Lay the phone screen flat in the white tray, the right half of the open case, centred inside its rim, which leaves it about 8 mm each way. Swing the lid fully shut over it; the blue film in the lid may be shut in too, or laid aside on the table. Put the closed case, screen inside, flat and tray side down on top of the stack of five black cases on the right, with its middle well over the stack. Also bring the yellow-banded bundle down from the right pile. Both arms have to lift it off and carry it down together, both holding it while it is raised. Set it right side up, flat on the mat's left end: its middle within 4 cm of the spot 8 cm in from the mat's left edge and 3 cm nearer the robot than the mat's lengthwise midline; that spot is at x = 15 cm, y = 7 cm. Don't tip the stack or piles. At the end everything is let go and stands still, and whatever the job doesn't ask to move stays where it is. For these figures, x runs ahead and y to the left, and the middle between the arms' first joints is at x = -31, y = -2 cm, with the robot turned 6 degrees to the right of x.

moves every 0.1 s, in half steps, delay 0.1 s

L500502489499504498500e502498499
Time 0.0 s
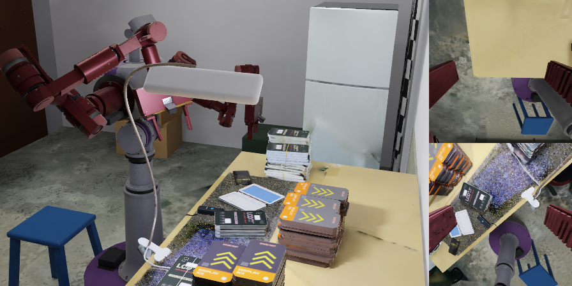C520 R474622601528595489413520455092e389575552 L548688788498600500468499405092e524668853

L500506453492516495500e507492495
L497516416485530488500e512486493
L490522391484540485500e518482491
L479524378481546483500e521478488
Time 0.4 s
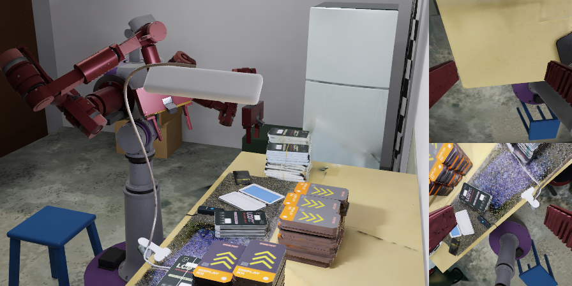C520 R474622601528595489413520455092e389575552 L547692773504600492450496414092e526666852

L468524377480548486500e521478488
L463524392481544488500e517480489
L463518416486536490500e514484491
L475510448492522495500e510490492
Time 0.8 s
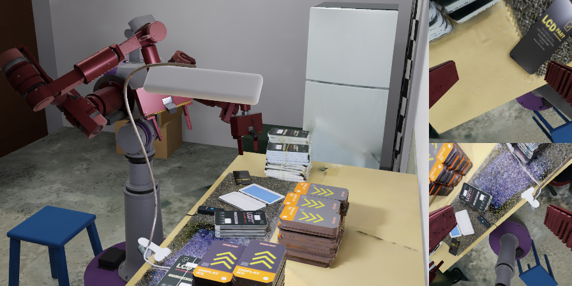C520 R474622601528595489413520455092e389575552 L540697752509597478425492435092e529663850

L490502478496508499500e503496497
L500496494
L501496497
L501496496
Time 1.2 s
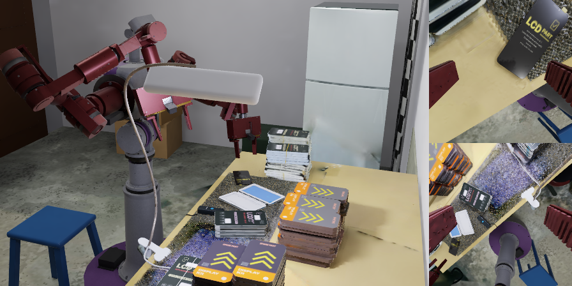C520 R474622601528595489413520455092e389575552 L539698749509597476422492438092e530662850

L499496496
L499498496
hold
L500500494497504499500e499500503
L497508486495514498500e495502508
L494518472490526495500e490506512
L491524465487536492500e483508519
L489528459483540489500e481508524
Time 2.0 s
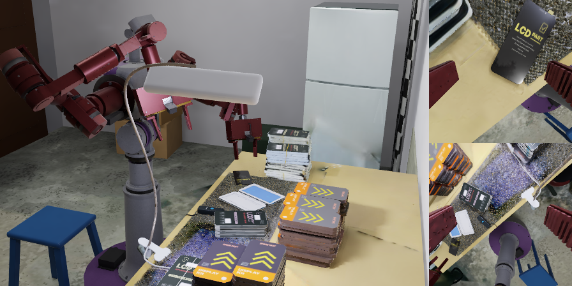C520 R474622601528595489413520455092e389575552 L538700743507594467411491455092e528662852

L489528459483542487500e479508525
L491524463482540485500e479508525
L490520467484536486500e482506521
L491516476488526490500e486504516
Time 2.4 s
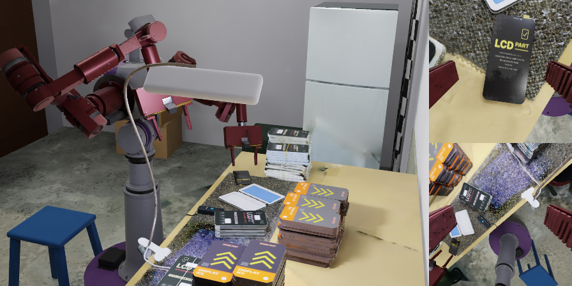C520 R474622601528595489413520455092e389575552 L536705735505589454401497485092e524664857

L495510485491516493500e491502510
L499504496497506497500e496500506
hold
hold
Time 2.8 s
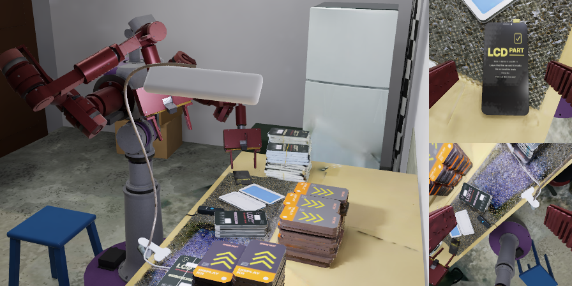C520 R474622601528595489413520455092e389575552 L535706733504587450400500492092e523664858

hold
hold
L497508497500500500491
L496514495500500500491
L496516495
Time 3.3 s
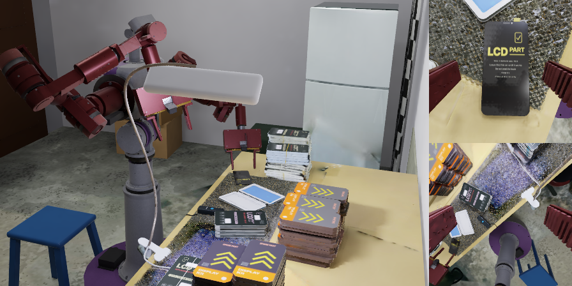C520 R474622601528595489413520455092e389575552 L535707733504587450400500492085e522665858

L499516496
L497514497e486524490
L497512497e485528488
L497510497500502500500
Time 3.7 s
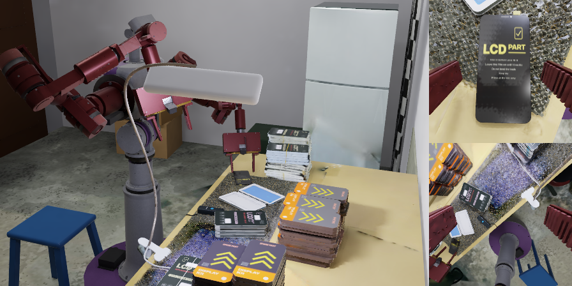C520 R474622601528595489413520455092e389575552 L534710732504587451400500491084e521667857

L499508498
L499508498
L497508499e489518493
L499508498e487522492
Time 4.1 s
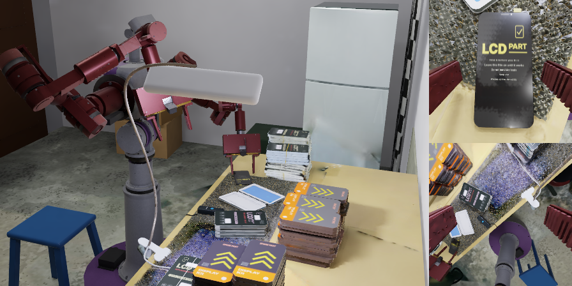C520 R474622601528595489413520455092e389575552 L534712732504587451400500492084e520669857

L497508499
L497506499
L499506498
L499506498
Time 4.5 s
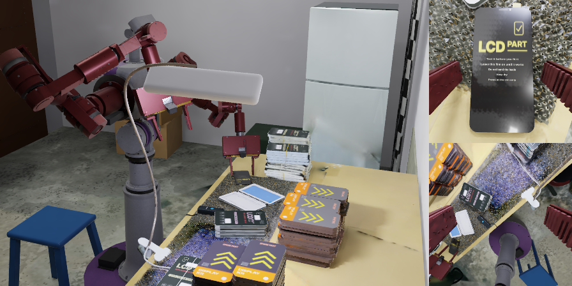C520 R474622601528595489413520455092e389575552 L534713732504587451400500492084e518672856

L500504500e488518491
L500504500e487520492
L497506499
L499506498
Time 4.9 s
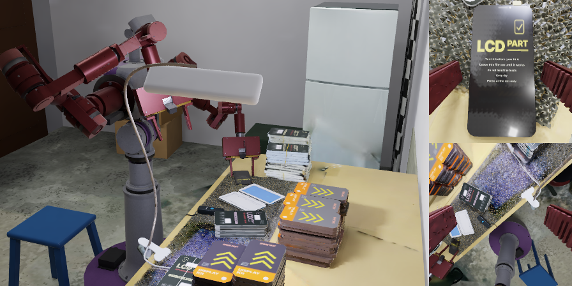C520 R474622601528595489413520455092e389575552 L534714732504587451400500492084e516674855

L499504498
L500504500
L500504500e487518492
L500506500e486520490
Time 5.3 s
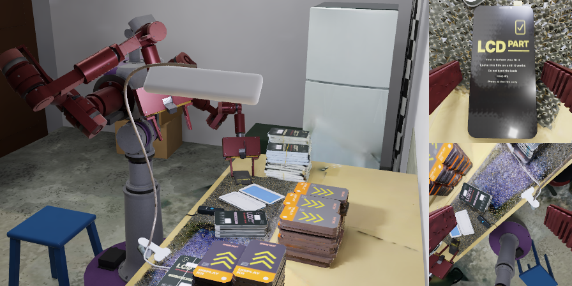C520 R474622601528595489413520455092e389575552 L534714731504587450400500492084e516675855

L497506499
L500504500
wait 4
L500502500500502500493
L500502500500502500493
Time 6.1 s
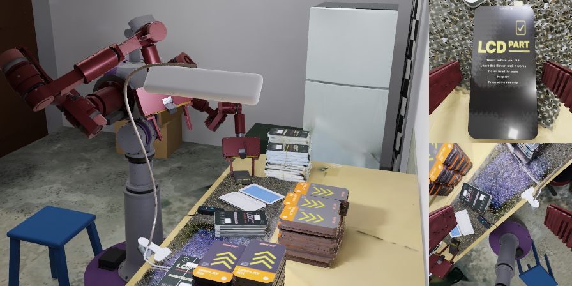C520 R474622601528595489413520455092e389575552 L534714731504586450400500492080e514677854

L498504501500502500487
L498498501500500500487
L497498503500500500487
L499498503500500500487
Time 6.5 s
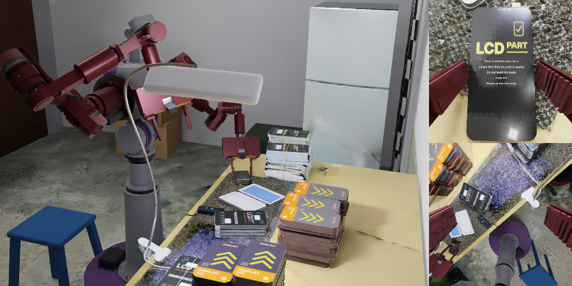C520 R474622601528595489413520455092e389575552 L534714731504586450400500493070e514677854

L501500502502500499487
L500500500502500499493
L500500500500500500493
L500500500500500500493
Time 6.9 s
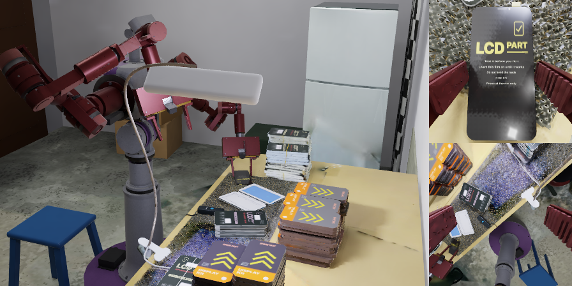C520 R474622601528595489413520455092e389575552 L534714731504587450400500492070e514677854

hold
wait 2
L500488500
L500476500
L500480500
